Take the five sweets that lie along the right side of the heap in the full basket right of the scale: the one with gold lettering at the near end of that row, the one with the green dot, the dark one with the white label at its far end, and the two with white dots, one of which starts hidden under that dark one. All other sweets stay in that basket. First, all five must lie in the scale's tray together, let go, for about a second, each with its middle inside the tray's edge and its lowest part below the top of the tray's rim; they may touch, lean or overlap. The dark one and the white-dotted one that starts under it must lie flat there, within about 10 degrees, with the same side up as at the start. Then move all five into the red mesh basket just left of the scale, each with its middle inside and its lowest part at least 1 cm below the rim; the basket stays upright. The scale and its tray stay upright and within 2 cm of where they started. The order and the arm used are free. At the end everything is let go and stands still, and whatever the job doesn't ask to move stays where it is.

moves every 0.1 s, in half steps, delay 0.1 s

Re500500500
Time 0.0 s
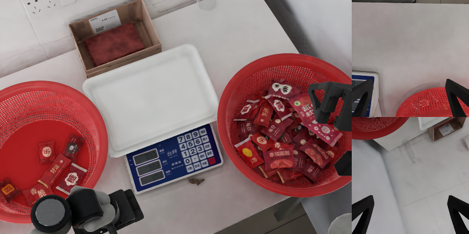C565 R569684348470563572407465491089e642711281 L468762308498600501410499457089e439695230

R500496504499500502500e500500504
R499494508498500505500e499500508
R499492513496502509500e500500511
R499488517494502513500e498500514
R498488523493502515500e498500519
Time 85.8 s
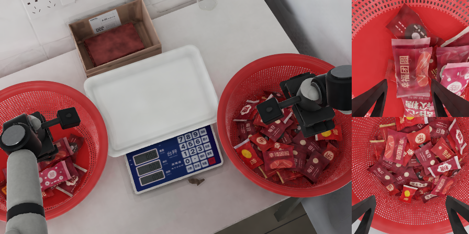C565 R571746361500600501469500595085e616644304 L426777358510599503542499409053e451697274

L488390464500500500532
L477398444501500503532
L473426433499498502520
L475444434
L487464450
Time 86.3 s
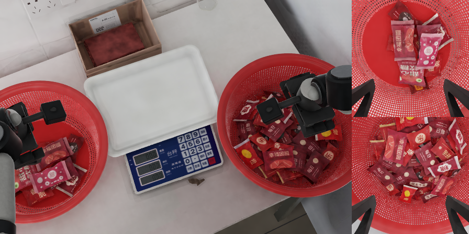C565 R571746361500600501469500595085e616644304 L423754351508599506542502409084e444683262

L494476464
L500488480
L509500491
L510506493
L511506494
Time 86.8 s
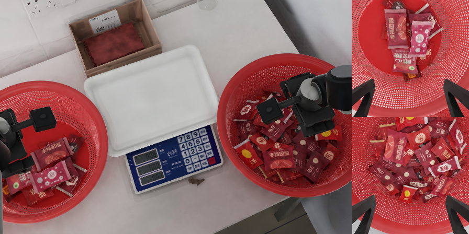C565 R571746361500600501469500595085e616644304 L420747344508600506543502410085e443678255

L511506496
L509506495
L506504496
L505502498
hold
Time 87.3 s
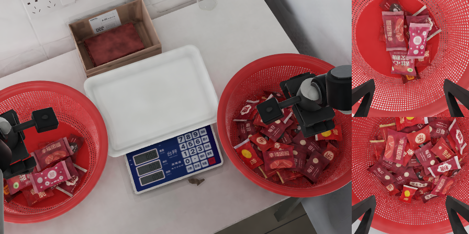C565 R571746361500600501469500595085e616644304 L421748344509599505543501410085e443678255

hold
hold
hold
hold
hold
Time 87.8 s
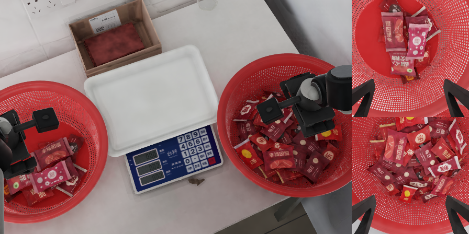C565 R571746361500600501469500595085e616644304 L422748343509599505542500409085e443678255

hold
hold
hold
hold
hold
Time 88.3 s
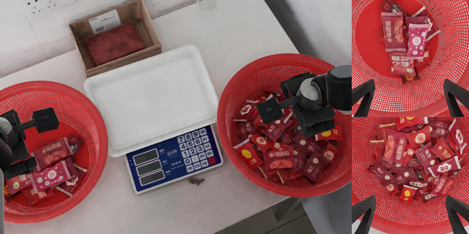C565 R571746361500600501469500595085e616644304 L422748343509599505542500409085e443678255

hold
hold
hold
hold
hold
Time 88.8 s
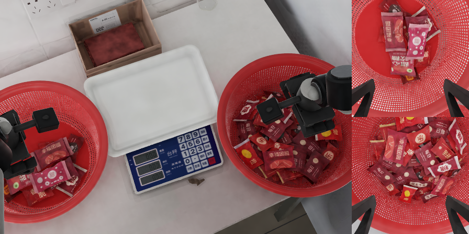C565 R571746361500600501469500595085e616644304 L422748343509599505542500409085e443678255

done
